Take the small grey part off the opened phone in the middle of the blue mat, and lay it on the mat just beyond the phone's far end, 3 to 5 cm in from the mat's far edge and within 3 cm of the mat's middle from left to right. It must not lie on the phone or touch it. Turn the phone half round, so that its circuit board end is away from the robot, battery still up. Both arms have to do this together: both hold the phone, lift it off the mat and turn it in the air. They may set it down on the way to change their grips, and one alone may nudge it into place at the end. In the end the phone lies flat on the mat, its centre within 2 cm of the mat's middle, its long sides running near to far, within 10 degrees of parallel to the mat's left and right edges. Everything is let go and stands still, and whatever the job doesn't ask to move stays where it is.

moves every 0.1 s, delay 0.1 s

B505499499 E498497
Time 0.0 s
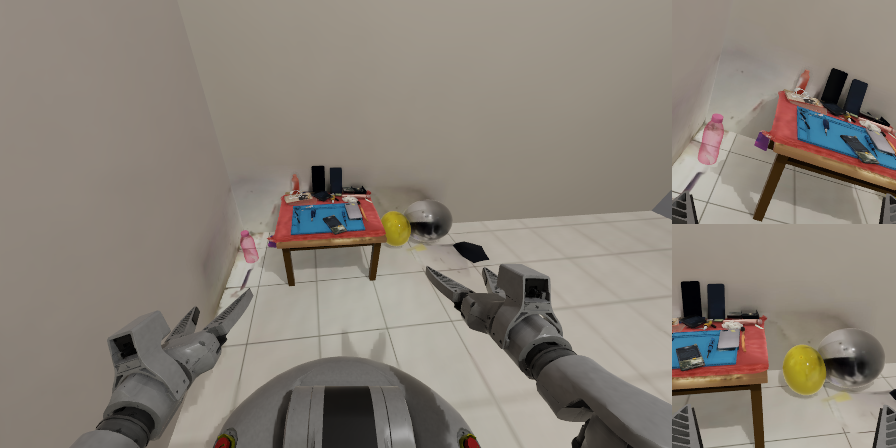C536 R570602343501536593600500498119e580584181 L438611328498535594594470513119e457566166 E500536

B509498502
B514497503
B518496503
B520495503
B521495503
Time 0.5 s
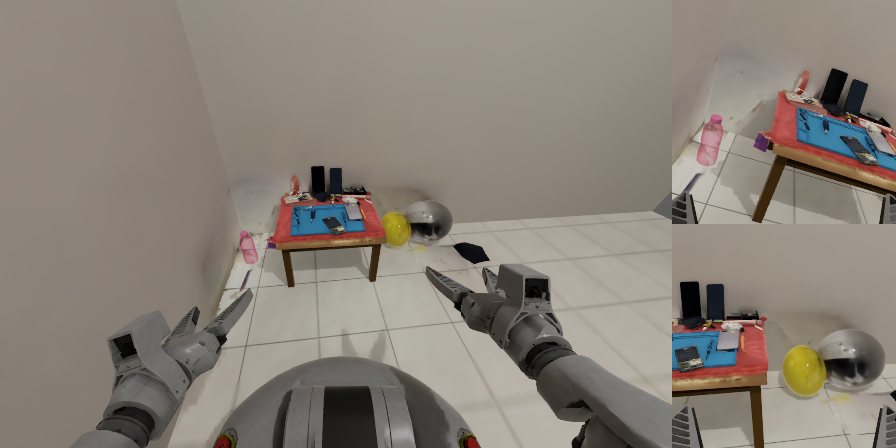C536 R570600346501536593600500499119e580583184 L438610331498535594594470513119e458565169 E500536

B522495504
B522495504
B522495504
B522495504
B521495504
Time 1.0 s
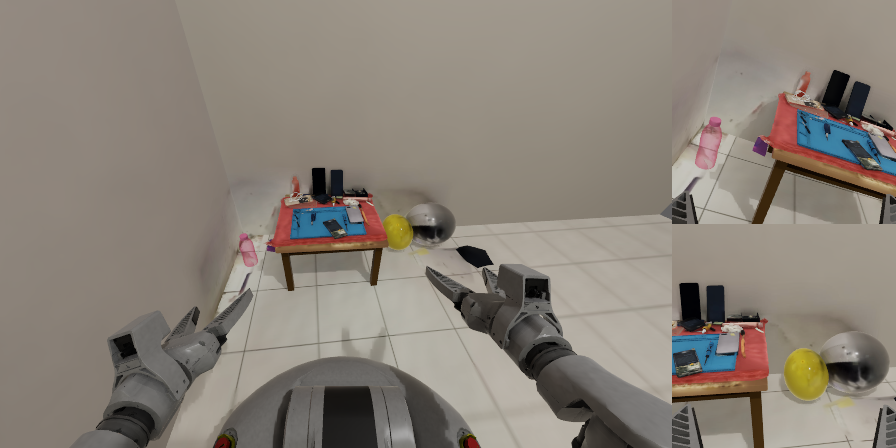C536 R570600345502536593600500497119e579582183 L438610332499535594595470512119e456565169 E500536

B521495504
B521495504
B521494504
B522494504
B522494504
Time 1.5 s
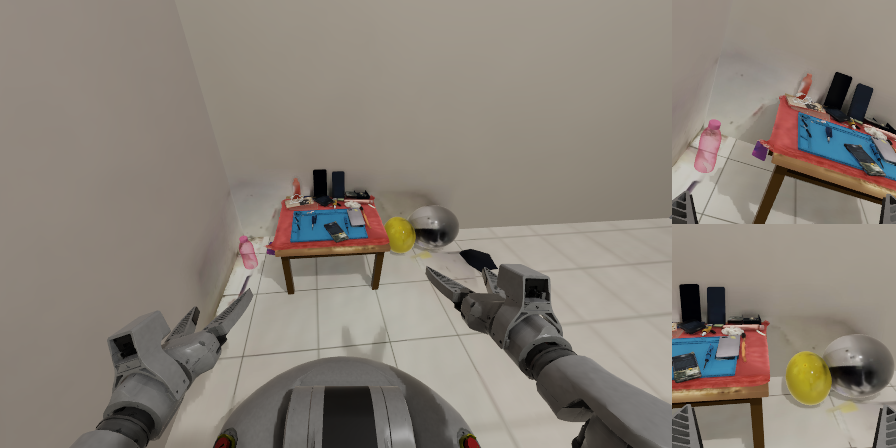C536 R570602344501536593600500499119e581584181 L438612329498535594594470513119e458567166 E500536

B522495504
B522495504
B522495504
B521495504
B521495505
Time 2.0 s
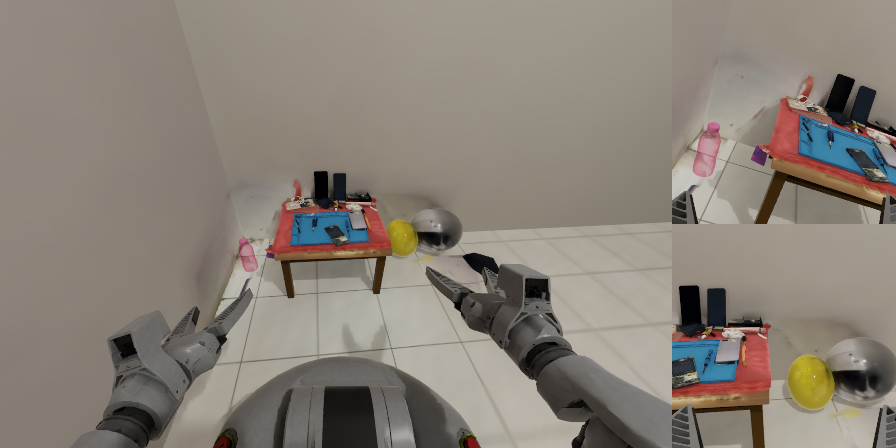C536 R568601345501536593600500499119e579583182 L437611330498535594594470513119e456566167 E500536

B521495504
B521494504
B522494504
B522494504
B522495504
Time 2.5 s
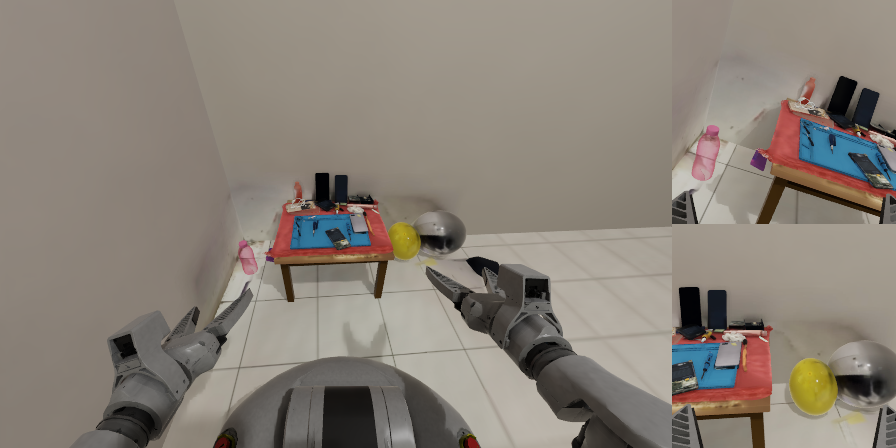C536 R571600346502536593600500498119e580583184 L439610333499535594594470512119e457565170 E500536

B522495504
B521495504
B521495504
B521494504
B521494504
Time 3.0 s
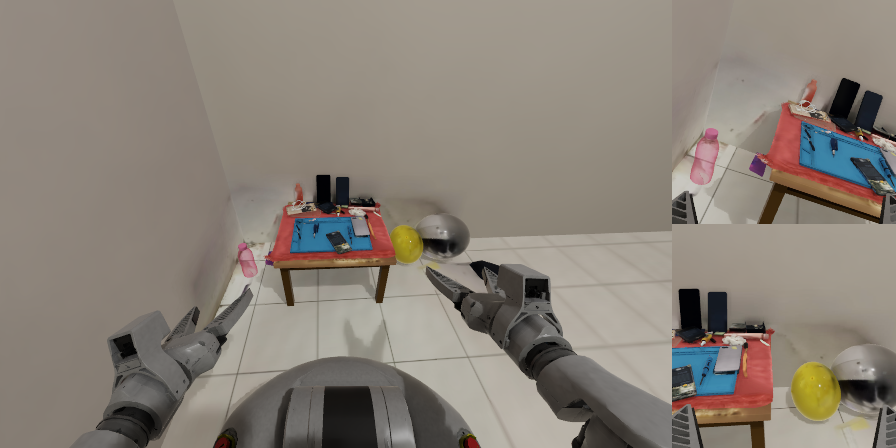C536 R567606344502536593600500498119e577588182 L436615331499535594594470512119e454570168 E500536

B521494504
B522495504
B522495504
B522495504
B522495504
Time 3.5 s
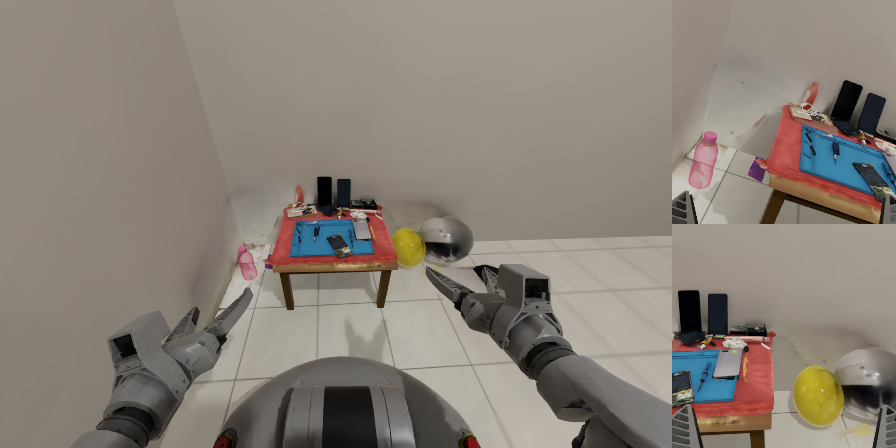C536 R567604346501536593600500499119e578587184 L436614332498535594594470513119e455569169 E500536

B521495504
B521494504
B521494504
B521494504
B522494505
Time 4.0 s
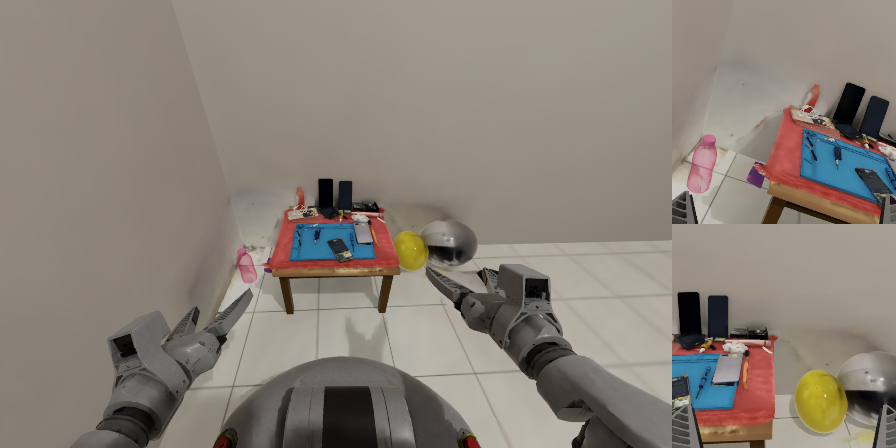C536 R569602345501536593600500498119e580584183 L438611331498535594594470513119e457567168 E500536

B522495504
B522495504
B521495504
B521495504
B521495504
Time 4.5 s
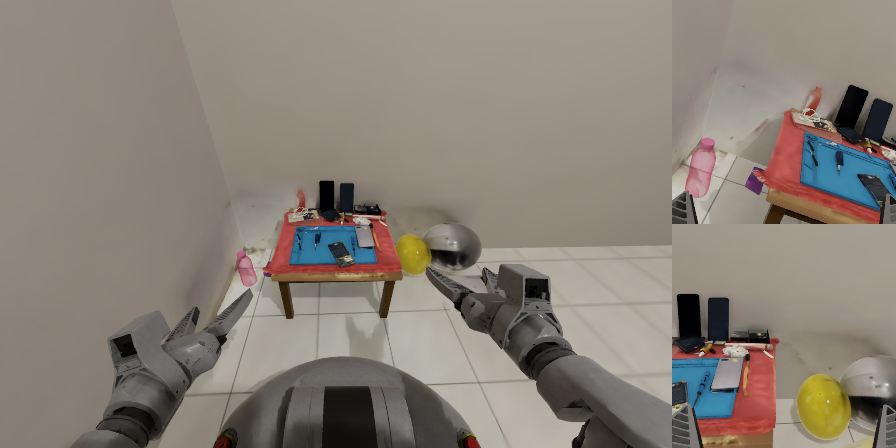C536 R569601346501536593600500498119e580584183 L437611331498535594594470513119e457566168 E500536

B521494504
B521494504
B522494504
B522494504
B522495504
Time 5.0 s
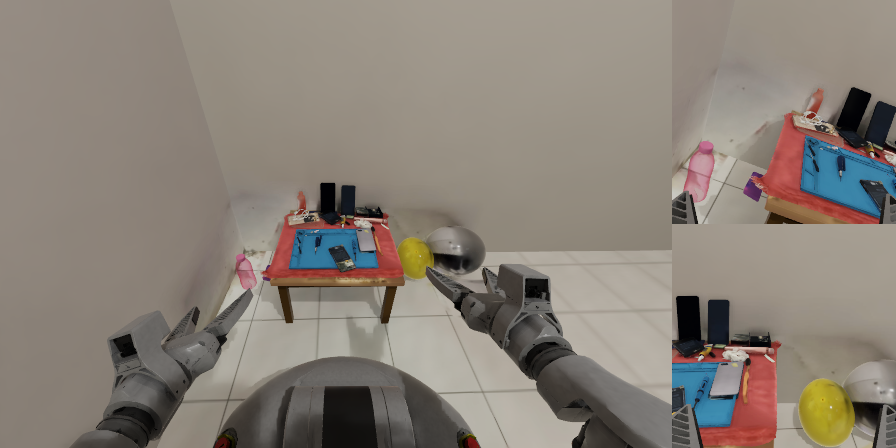C536 R570602345501536593600500499119e581584183 L439611330498535594594470513119e458566168 E500536

B522495504
B521495504
B521495504
B521494504
B521494504
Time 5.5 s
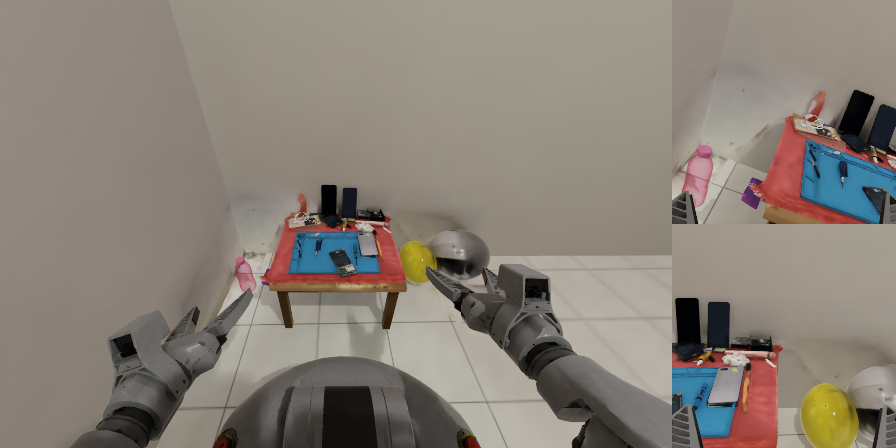C536 R571600346501536593600500499119e582582184 L439610331498535594594470513119e459565168 E500536

B521494505
B521495504
B522495504
B522495504
B522495504
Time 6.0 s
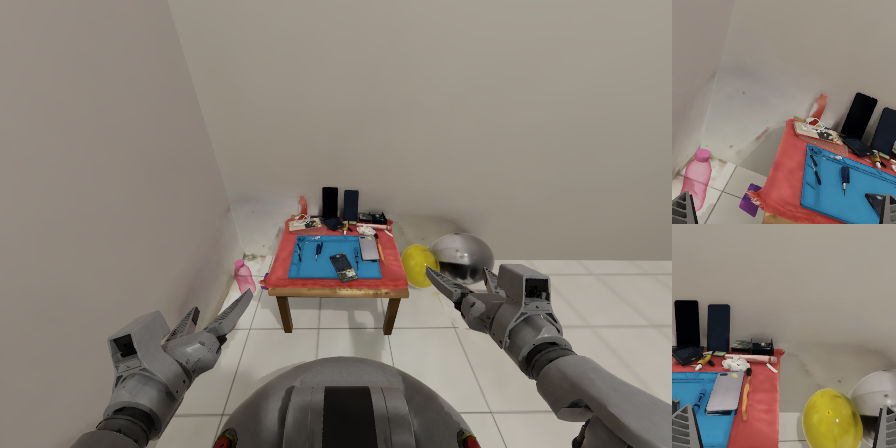C536 R571601345501536593600500499119e582583183 L440610330498535594594470513119e459565168 E500536

B522494504
B521494504
B521494504
B521494504
B521495504
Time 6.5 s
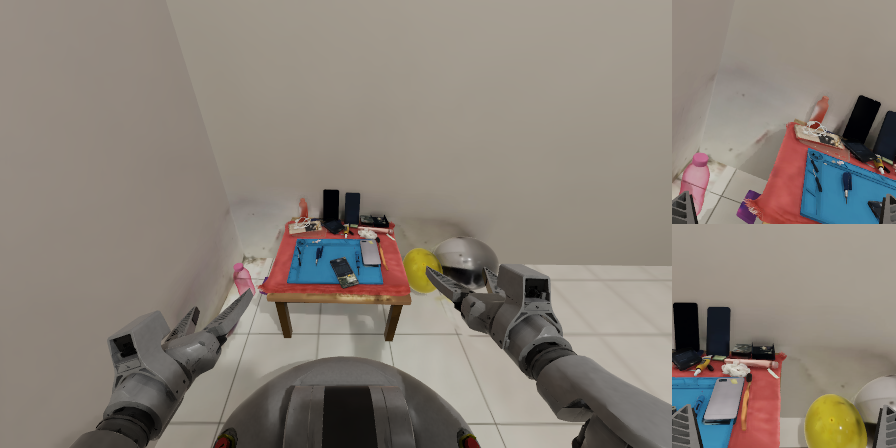C536 R571601346501536593600500498119e581584184 L439611332499535594594470513119e458566169 E500536

B521495505
B521495504
B521494504
B521494504
B522494504
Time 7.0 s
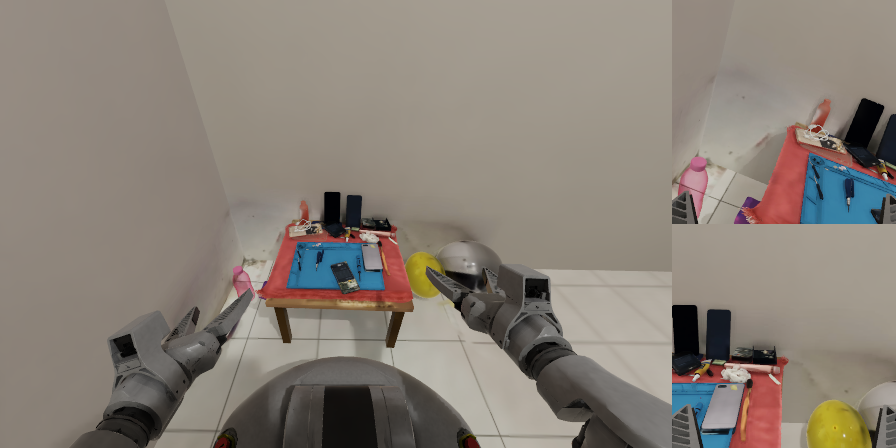C536 R567599346501536593600500499119e578581184 L436608331498535594594470513119e456563168 E500536

B522494504
B522495504
B522495504
B521495504
B521494504
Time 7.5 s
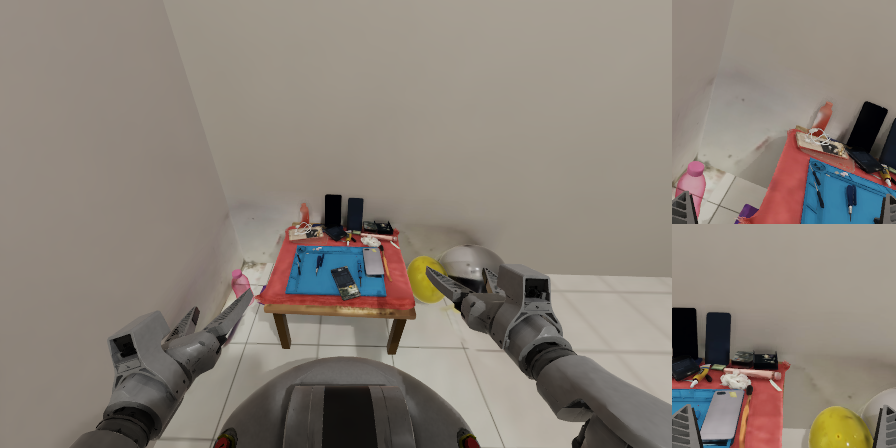C536 R570598343501536593600500498119e581581181 L439608328498535594594470513119e458563166 E500536

B521494504
B521494504
B521494504
B521495504
B521495504
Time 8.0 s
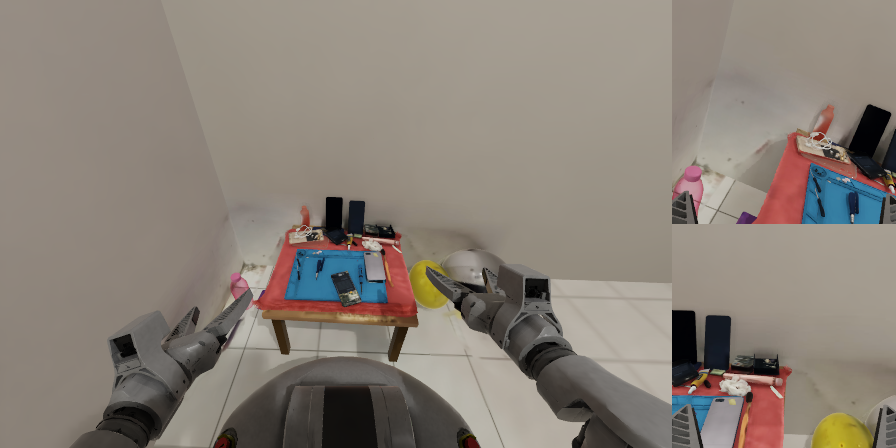C534 R570599342501536593600500498119e580582180 L438609328499535594594470513119e457564165 E500536

B521495504
B521494504
B522494505
B522494504
B522494504
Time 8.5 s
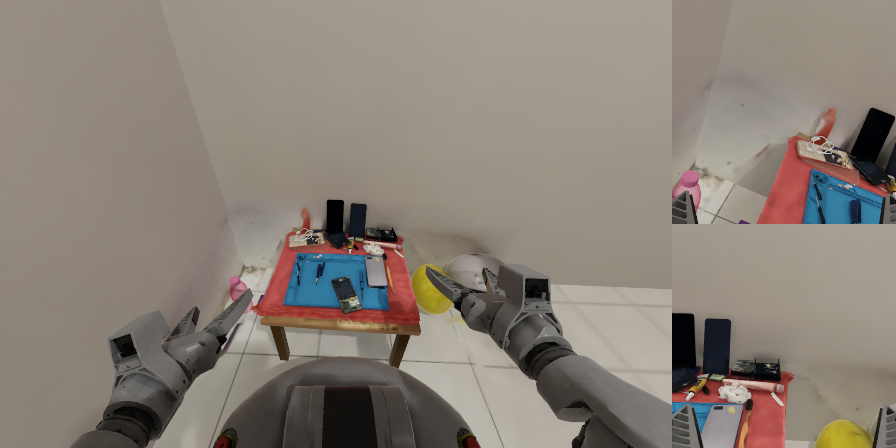C536 R572601343502536593600500498119e582583181 L441611329499535594594470513119e460566166 E500536

B522495504
B521495504
B521495504
B521495504
B521494504
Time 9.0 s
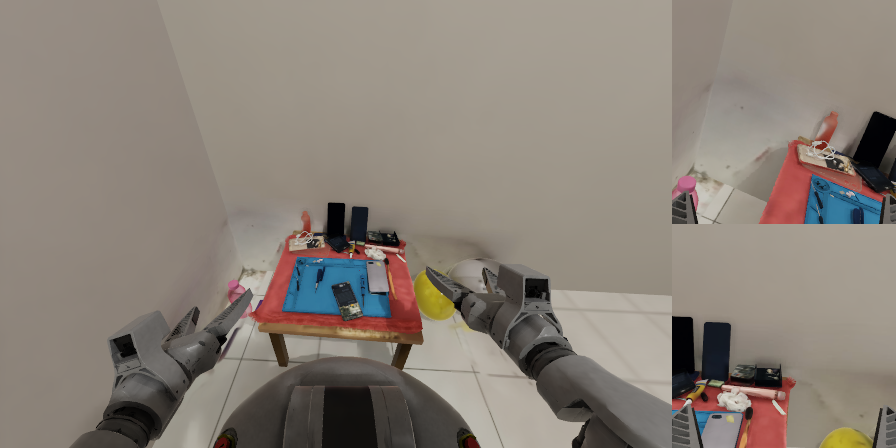C537 R568602345500536593600500500119e581584183 L437611329497535594594470514119e459567167 E500536

B516495503
B512496502
B507497501
hold
hold
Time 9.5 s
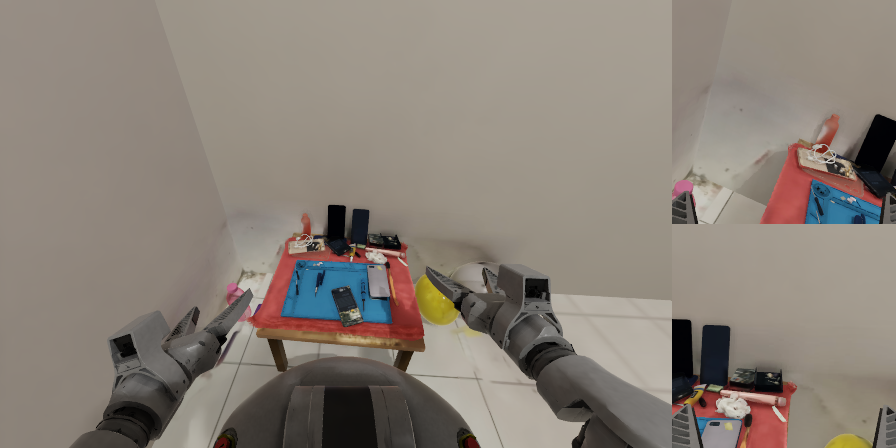C536 R569599349501536593600500499119e581582187 L437609334498535594594470513119e457564171 E500536

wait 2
R497504504499498497500 L502502502500502501500
R494508509498497494500 L505504504500504503500
R491514515496494489500 L509507507501506505500e465506501
R488516520495492485500 L512509508501508507500e455506502
R486517522495491483500 L514509510501510509500
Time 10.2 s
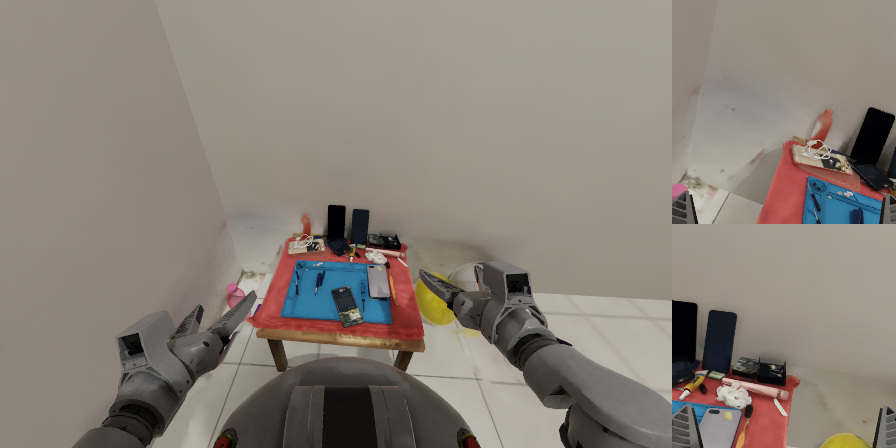C536 R566603352499540592599490505119e586586195 L439611335502534594596474508119e451565171 E500536

R486517524496490482500 L514508512501510510500
R489516524496489482500e535510556 L513508512501510510500
R490515523497489482500e535505556 L513507512500510510500
R489515522497489482500 L512508512500510511500e469512515
R491514521497489481500 L512510512499510512500e469511516
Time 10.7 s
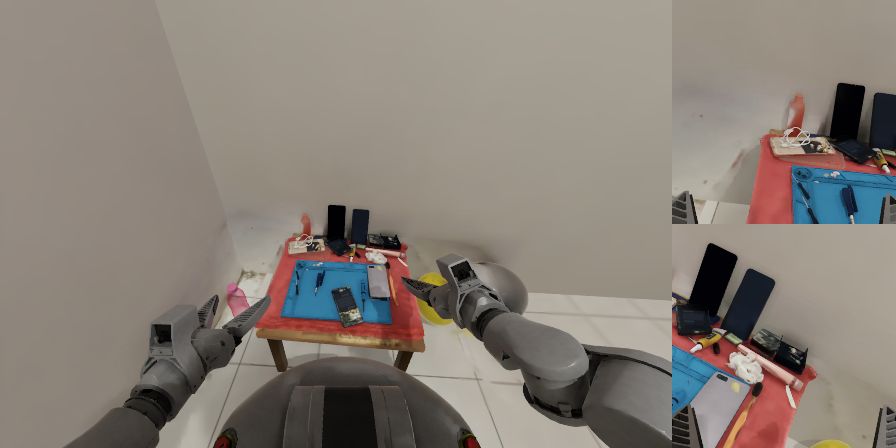C536 R557614362495548588590464525119e600593220 L446614340512534593599491491119e436570176 E500536

R494511522499489481500 L510511511499509513500
R494510521499489482500 L510510511499509513500
R494511519499489482500e528481550 L510511511498509513500
R496508520500489482500e526477550 L510510511498509513500
R499505521501489481492 L510509511497510514500
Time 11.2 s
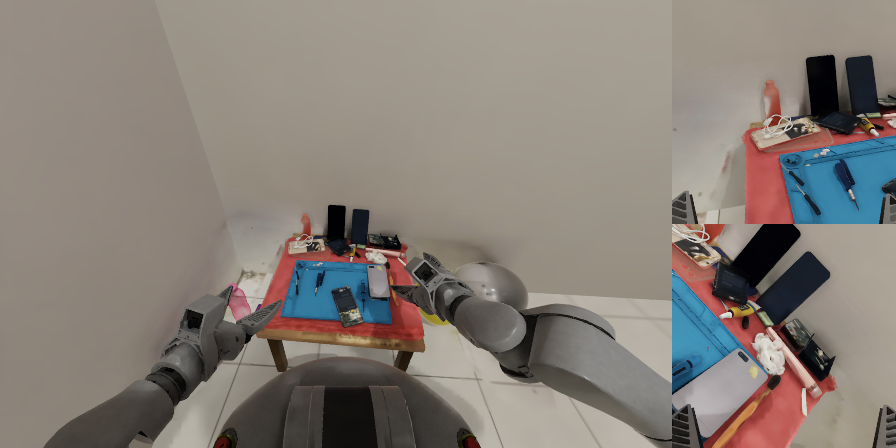C536 R550623369492554584569442544119e611588242 L451619345518540590596513475119e422575185 E500536

R498504520501489482492 L509509511497510514500
R498502520501488483490 L509507512498510514500
R499502519502488483494 L509507511497510515500
R500500519503489482490 L507507511497510515493
R499499519503489483494 L506504512497510515493
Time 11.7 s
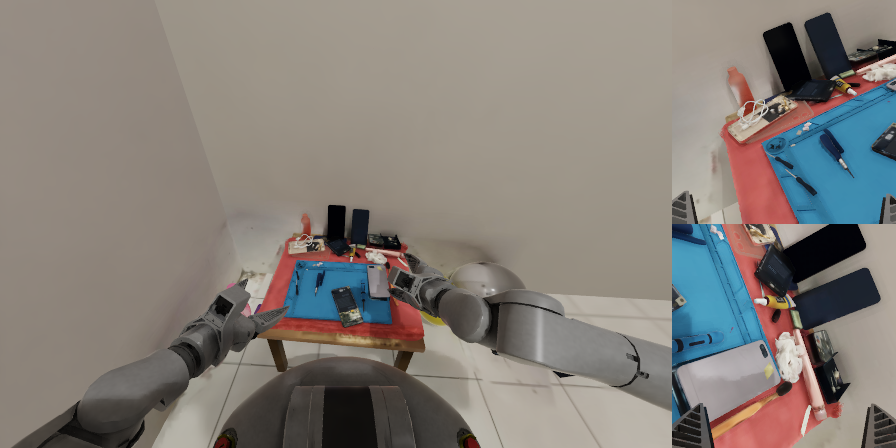C536 R546630374490558581537427557103e619578260 L455625350522550584585533458117e407579200 E500536

R498496519503489484490e506476532 L506505511497510516495
R499496519503488483494 L505504512497510516500
R500491521505488483490 L504504512496511516500
R499491520505489484494 L503503513496511517500
R497494516504489485490 L501501514496512517494
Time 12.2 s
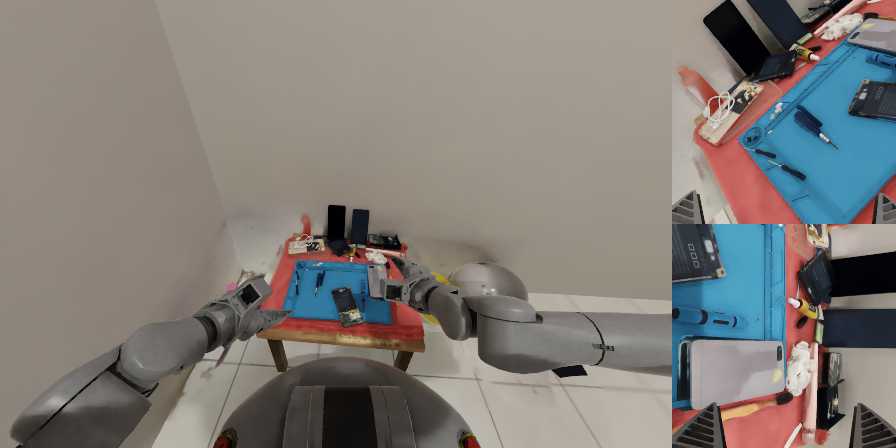C536 R543635377488560580501420560086e621568273 L460630353523562575565548440110e393577223 E500536

R495494514504488485493 L500499515497512516494
R495494513504487484489 L498500515497512516494
R493494513504487484493 L498501514496512516500
R492493513504488485490e496484520 L496499516496512516500
R491493511504488486494e496485517 L495496518497512516500
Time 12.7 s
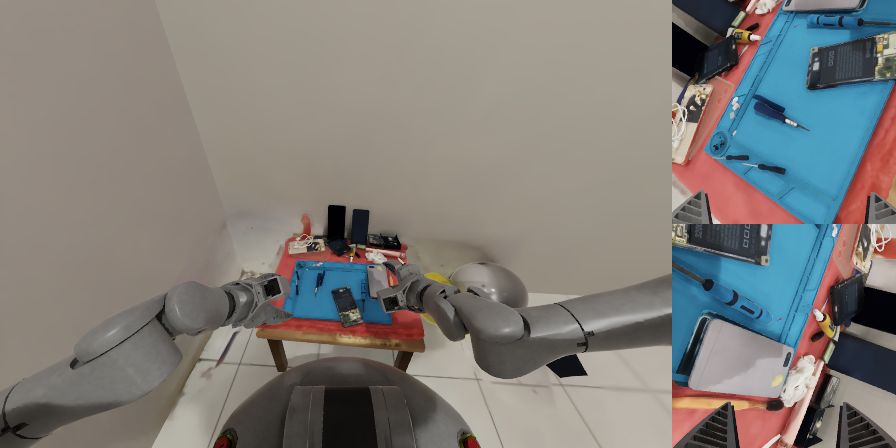C536 R541637380488560579466423553068e620558284 L464635355522575562534553423101e385565253 E500536

R493500504502487485489 L494493520498512516495
R492498506502487485493 L494489524499512515495
R491494508503488485489 L495487525499512513494
R491495507503488485494e494485516 L499487523498514512500
R490495506503487486489e495487512 L502490520498515512500
